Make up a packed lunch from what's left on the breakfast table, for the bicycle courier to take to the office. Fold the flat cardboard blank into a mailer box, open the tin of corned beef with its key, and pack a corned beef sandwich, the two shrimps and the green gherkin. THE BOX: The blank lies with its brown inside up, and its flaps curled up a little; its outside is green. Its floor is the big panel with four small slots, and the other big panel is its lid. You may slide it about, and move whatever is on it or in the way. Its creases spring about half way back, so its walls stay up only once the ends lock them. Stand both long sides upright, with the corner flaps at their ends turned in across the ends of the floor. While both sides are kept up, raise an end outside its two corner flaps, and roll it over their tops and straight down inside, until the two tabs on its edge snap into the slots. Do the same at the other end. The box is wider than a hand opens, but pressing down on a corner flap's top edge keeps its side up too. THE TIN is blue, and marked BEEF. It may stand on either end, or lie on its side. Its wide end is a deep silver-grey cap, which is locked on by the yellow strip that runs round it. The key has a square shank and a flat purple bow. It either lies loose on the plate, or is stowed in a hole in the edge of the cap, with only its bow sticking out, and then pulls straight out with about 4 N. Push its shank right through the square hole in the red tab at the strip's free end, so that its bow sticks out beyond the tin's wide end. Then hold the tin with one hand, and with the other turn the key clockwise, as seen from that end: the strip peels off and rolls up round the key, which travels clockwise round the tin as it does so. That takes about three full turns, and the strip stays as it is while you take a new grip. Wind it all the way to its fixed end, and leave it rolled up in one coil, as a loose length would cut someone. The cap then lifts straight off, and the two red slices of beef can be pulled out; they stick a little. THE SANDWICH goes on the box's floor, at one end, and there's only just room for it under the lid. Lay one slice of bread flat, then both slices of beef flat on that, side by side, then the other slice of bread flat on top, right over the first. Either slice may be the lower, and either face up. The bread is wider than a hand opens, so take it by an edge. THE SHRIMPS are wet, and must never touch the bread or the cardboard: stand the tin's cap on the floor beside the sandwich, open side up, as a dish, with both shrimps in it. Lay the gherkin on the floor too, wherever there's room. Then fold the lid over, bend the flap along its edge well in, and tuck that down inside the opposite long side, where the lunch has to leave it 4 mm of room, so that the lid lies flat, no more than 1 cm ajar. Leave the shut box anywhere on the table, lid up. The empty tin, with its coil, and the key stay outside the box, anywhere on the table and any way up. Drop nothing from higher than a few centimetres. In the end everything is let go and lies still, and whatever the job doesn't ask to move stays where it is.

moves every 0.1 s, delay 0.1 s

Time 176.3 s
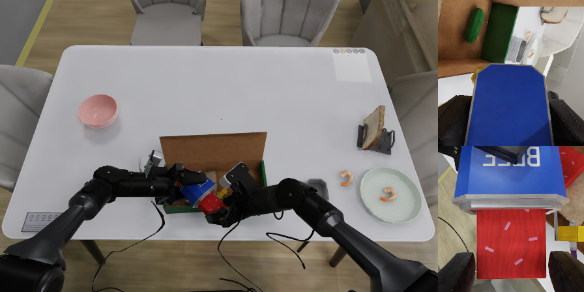C560 R498684309431571512557544569056 L486682324587546517542412522054

R511507490497499499500 L497501504
R510507490497499499500 L498501503
R508504491 L503500497
R506501492 L506499493499503499500
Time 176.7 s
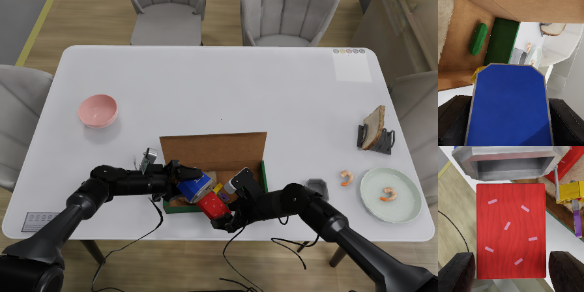C560 R502686306432572511558545568056 L483683327585547523542412523054

R505500493 L505499493499503499500
R503499496 L505499493499503500500
R501499498 L504499494500503500500
R500498499 L503499496
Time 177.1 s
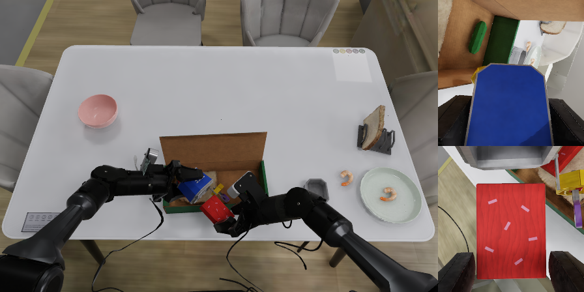C560 R503687304432573511558544569056 L484682326586547522542412523054

R499498499 L501499498
R499498499
R499498499
R499498499
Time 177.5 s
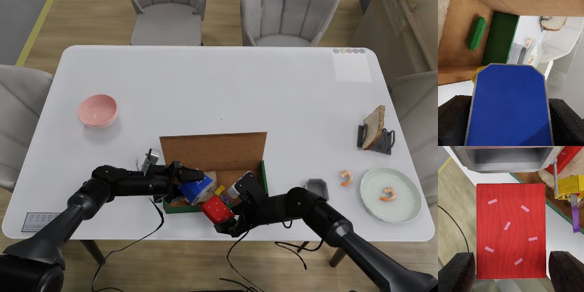C560 R504687304432573510557544569056 L485682325586547520542412523054

R499498500
R499498501
hold
hold
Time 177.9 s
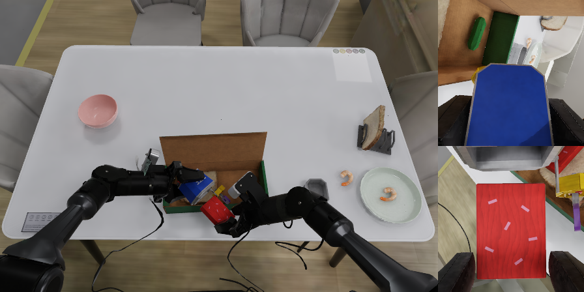C560 R504687304432572509557545569056 L485682325586547520543412522054

hold
hold
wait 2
R497506503495502494500 L470502505498490500500
R494511507491505489500 L441504511497479500500
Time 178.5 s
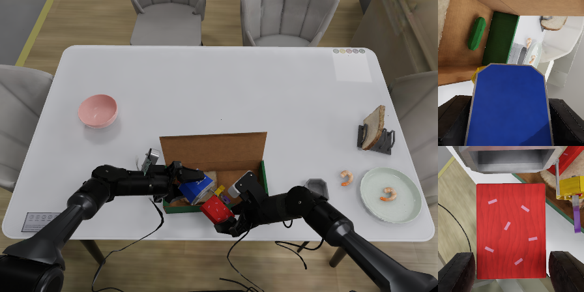C560 R503686304432572509557545569056 L484682325586547521542412522054

R493515510488508484500 L421508514496471500500
R493518510489508482500 L416511515496469500500
R495518512491510481500 L415510517496469500500
R496517515493511480500 L414508520497469499500
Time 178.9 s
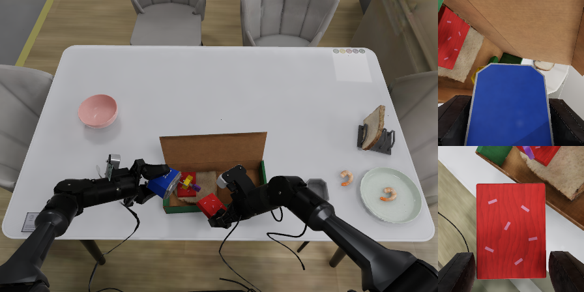C560 R500690308444583504569544558056 L460682330576547545533413536054

R496514519497514481500 L417505524498472499500
R496512522500515482500 L421503526499476499500
R496510525504516483500 L423501533500480500500
R496509527506516483500 L423501539501483500500
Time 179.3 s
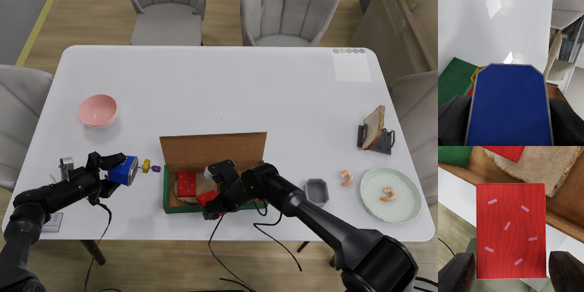C560 R498695313463593504584531543056 L433681338558547567521412543054

R495506529509517484500 L443503530500488500500
R495503530511517486500 L464505518499493499500
R494498532514518488500 L484506508498496499500
R493495533516518489500 L493507503
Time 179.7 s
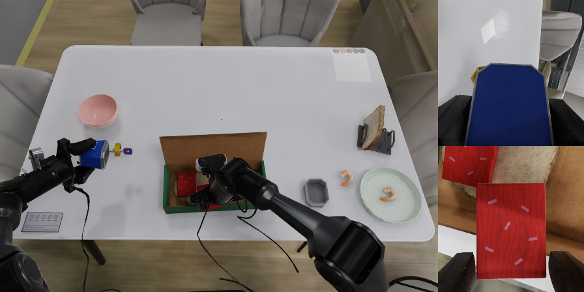C560 R494700320481597513595515526056 L415680347549546574516412544054

R492492534518517491500 L496507501
R492490535519517492500 L496507501
R496488526516511495500 L496507501
R501486518513505497500 L496507501
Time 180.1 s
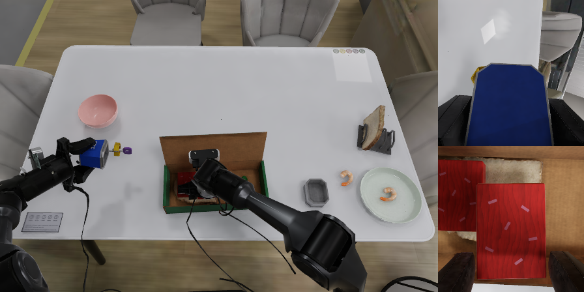C560 R490702328495597525600503507056 L415680347549546574516412544054

R504485513510500498500 L496506501
R504484512510498498500 L497504501
R504484511509498498500 L498502501
R504484511509498498500 L498501500
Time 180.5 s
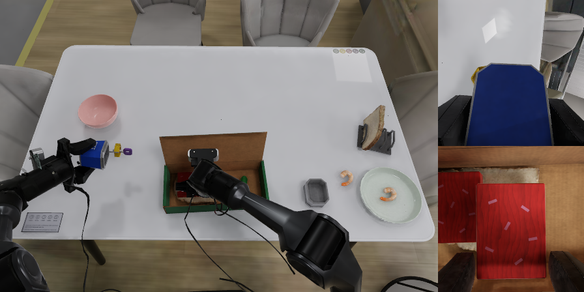C560 R489702329498596528600501503056 L415682347549547574515412545054

R503485510508498499500
R503487508507498499500
R502491506505499500500
R501496504
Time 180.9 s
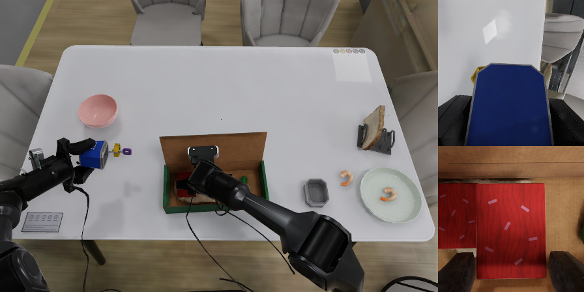C560 R490699331499594533600500505056 L414682348548547574515412546054

R500499502
hold
hold
hold
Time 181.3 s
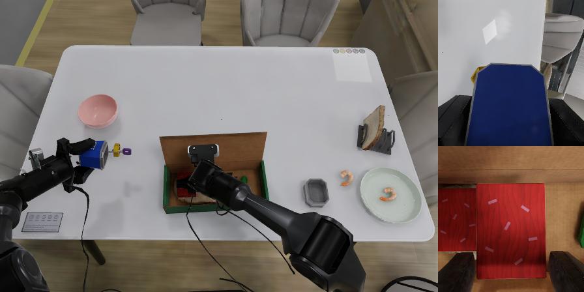C560 R490698332498594535600500505056 L414682347548547574515412546054

hold
hold
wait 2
R499512501500500500507
R499521503
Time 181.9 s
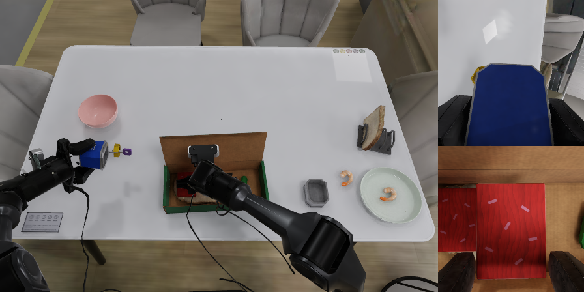C560 R490699332498594535600500505056 L414682347548547574515412546054

R499526503
R500522503
R500521502
R500518502
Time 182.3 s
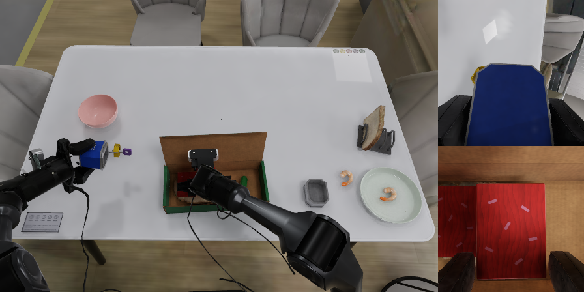C560 R490704332497593536600501506056 L414682347548547574515412546054

R500518502
R501517502
R501515502
R501514501
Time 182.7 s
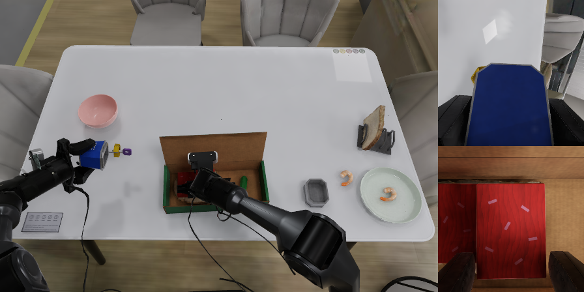C560 R489708332497593536600501506056 L414682347548547574515412546054

R502514501
R502515501
R502512501
R502509501
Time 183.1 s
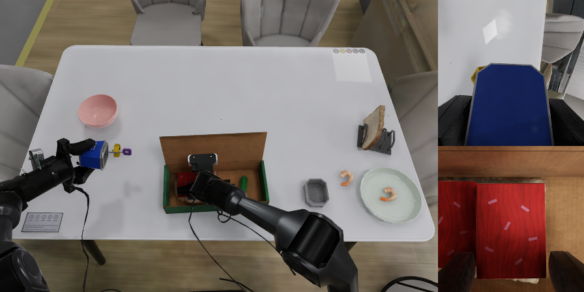C560 R489711332497593536600501506056 L414682347548547574515412546054

R502506501499500499514
R502505501499500499510
R502504501
R502504501
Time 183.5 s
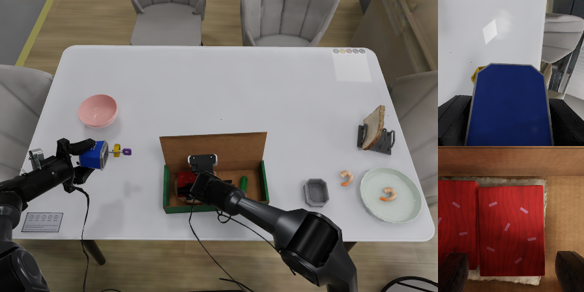C560 R489712332497593536600501506066 L414682347548547574515412546054

R501502501
hold
hold
hold
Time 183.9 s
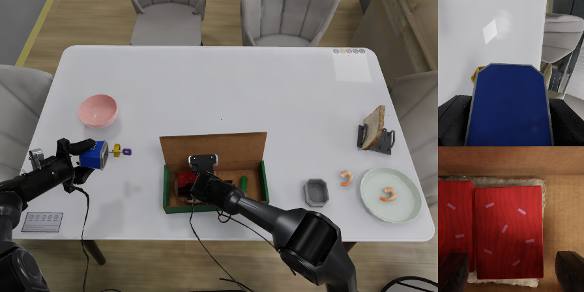C560 R490713332498594535600500506066 L414682347548547574515412546054

hold
hold
R502487500
R505474501500501499500
R519479504500501494495
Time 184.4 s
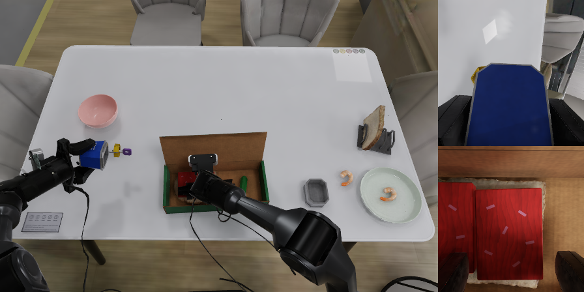C560 R490712333498594535600500506066 L414682347548547574515412546054

R532487507500501491495
R541497509500501488495
R546502511500500486495
R539511507500500484495
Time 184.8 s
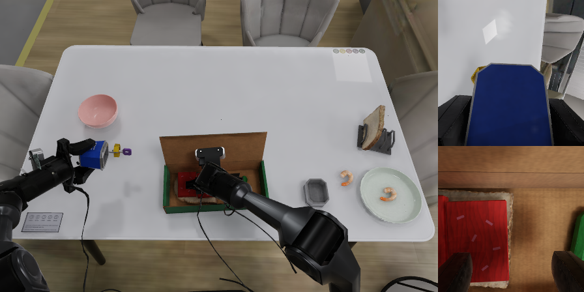C560 R498709336506593535600492505060 L414682347548547574515412546054

R531518504500500483495
R522524501500501483495
R520529498499501483495
R516524496499501487495
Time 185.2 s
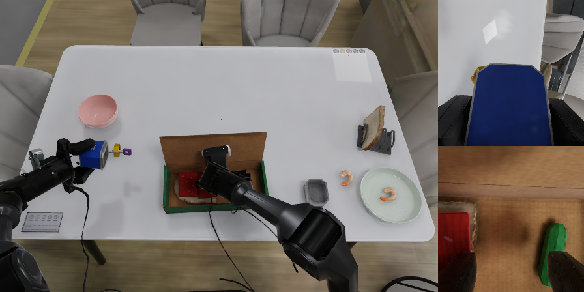C560 R504712339517591537598480506052 L414682347548547574515412546054

R522522496498502489495
R530522496497502490495
R534523495496502490495
R538523495495502490495
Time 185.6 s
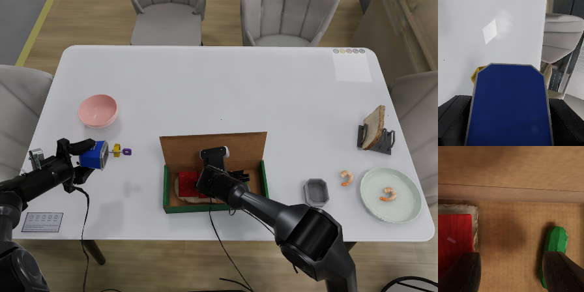C560 R504712339517590541597478507045 L414682347548547574515412546054

R539523494494503489495
R535523492494503489495
R525517492496502492495
R518507495498500495495
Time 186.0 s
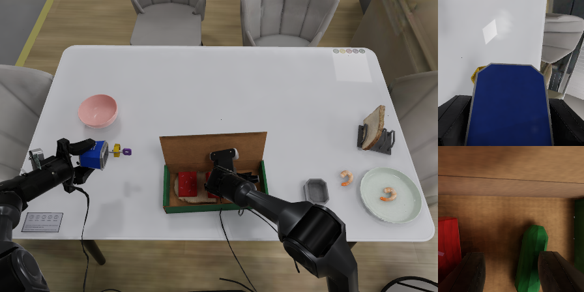C560 R512717339523590537596473505038 L414682347548547574515412546054

R520507495498501495495
R521508495498501495495
R519508495498501495495
R516509496498501495495
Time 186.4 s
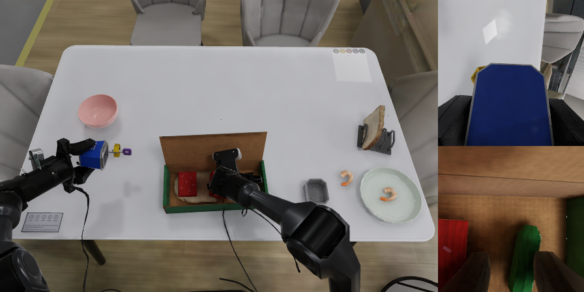C560 R514716339523590538596473505031 L414682347548547574515412546054

R513508496497501495495
R511508495498500496495
R509508495498500496495
R508508495498500496495
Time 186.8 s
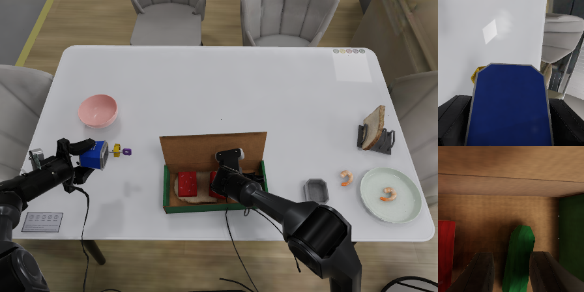C560 R516717339525590537596472505024 L414682347548547574515412546054

R507508495498500496495
R506507495498500497495
R504507495498500498495
R502506496498500499495
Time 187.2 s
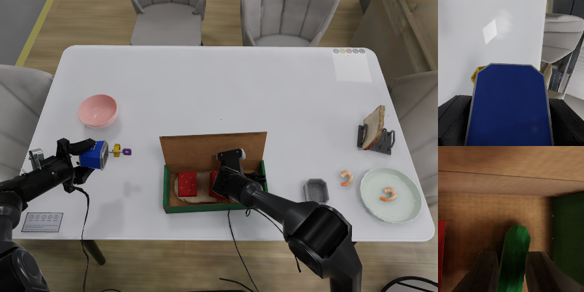C560 R518717339526589537595470505019 L414682347548547574515412546054

R502505496498500499495
R501505496498500499495
R501505496498501499507
R501505496
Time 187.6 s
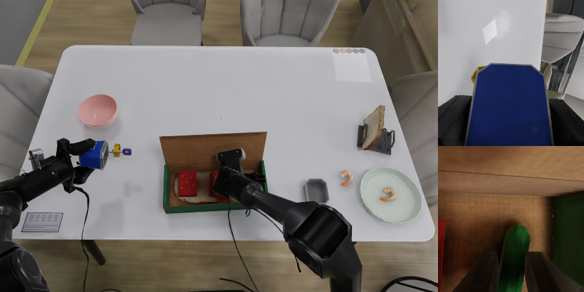C560 R518717339526589537595470505018 L414682347548547574515412546054

R501505497
R500505497
R500505497
R500505497
R500505497
R500505497
R500505497
R504503498499500497504
R507502498498500495500
R509502498498501493500
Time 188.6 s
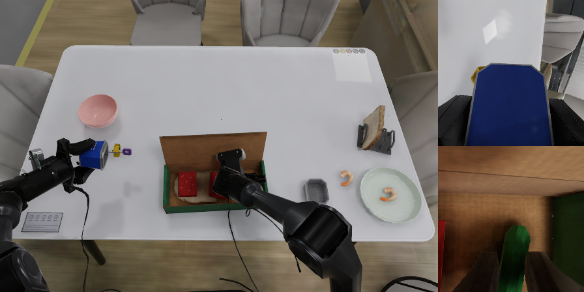C560 R518717339527589537595470505018 L414682347548547574515412546054

R512501499498501492500
R514500499498501490500
R517499499498502489500
R517499499498502490500
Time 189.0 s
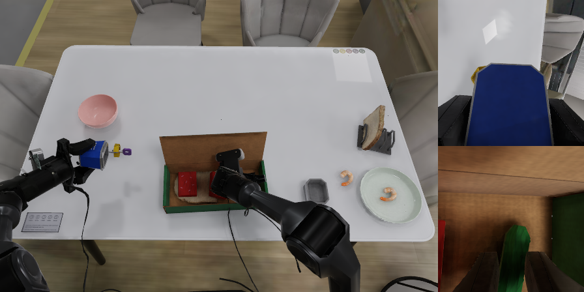C560 R518717339529588537594467505018 L414682347548547574515412546054

R516499499499502492500
R513499499499502494514
R512499499499502494508
R511498500499501495500
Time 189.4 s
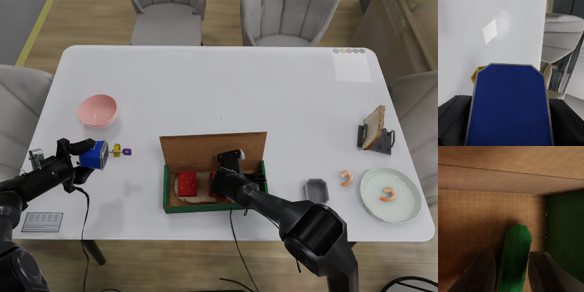C560 R520718339533587536593463506026 L414682347548547574515412546054

R509495501500501496500
R508495502500501497500
R506495502
R503495502
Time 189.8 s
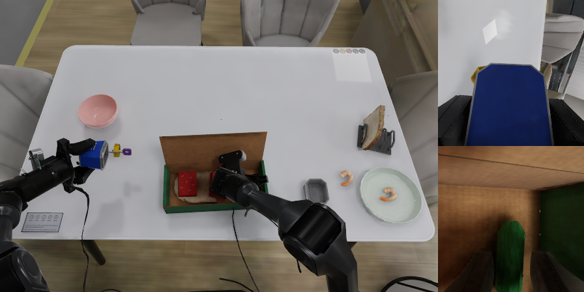C560 R522718339536587534591460505026 L414682347548547574515412546054

R500496502
R498496502
R497496502
R497497502
R497497502
R497497502
R497497502
R498497501
R498498501
R498498501
R498498501
R498498501
hold
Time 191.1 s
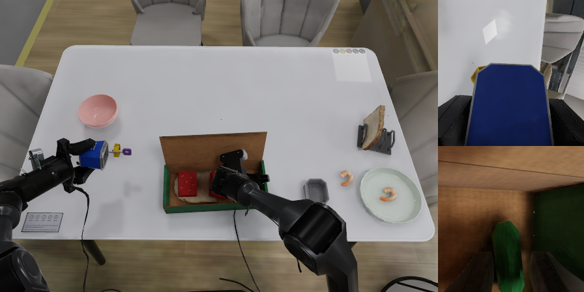C560 R522717339537586534591459505026 L414682347548547574515412546054

hold
hold
R495488496
R491475492
R487470489499501504500
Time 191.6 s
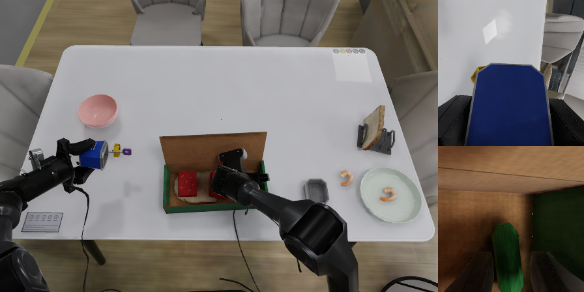C560 R522715339537586535591459505026 L414682347548547574515412546054

R484472486498502508500
R481483487496502518500
R479493489495503526500
R475499491495502532513
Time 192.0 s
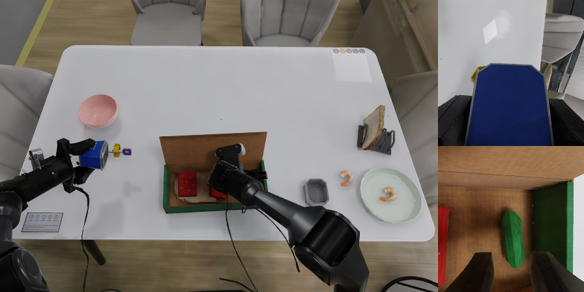C560 R517706336527590534595470504026 L414682347548547574515412546054

R475502494495503534513
R473502496496503536521
R470501497496504537515
R468500498497505538521
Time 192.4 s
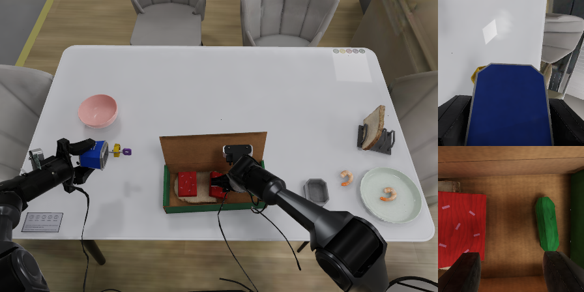C560 R512705333496596527600504502050 L414682347548547574515412546054

R467498499497505538515
R475497502499505528507
R483496506501505518500
R489496509502505510500
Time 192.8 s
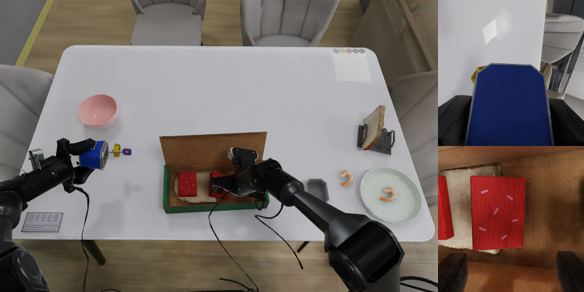C560 R506706330467592521594534499067 L414682347548547574515412546054

R491496510503504507500
R491497509502505507500
R491497509502505507500
R493497508501505506500
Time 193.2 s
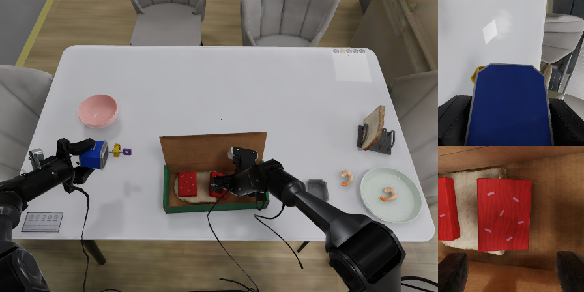C560 R504705331464591523593537499067 L414682347548547574515412546054

R496499505501503503500
R498501502
R499502501
R499502500
